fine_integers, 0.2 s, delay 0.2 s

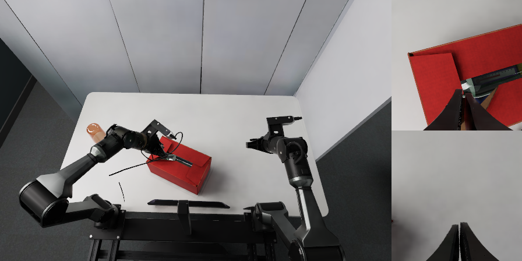R 229 -289 257, 53 4 -85, 7 -100 0, 0. L 234 106 194, 30 -37 -88, -61 -78 12, 0. Camera -158 -40 978, 51 1 -86, 2 -100 0
22864,-28897,25745,-30015,-1109,-8625,0,23421,10552,19377,26751,-8739,5934,0

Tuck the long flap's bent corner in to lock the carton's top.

22851,-28890,25757,-30007,-1113,-8633,0,17957,12276,19722,26016,-9539,6514,0
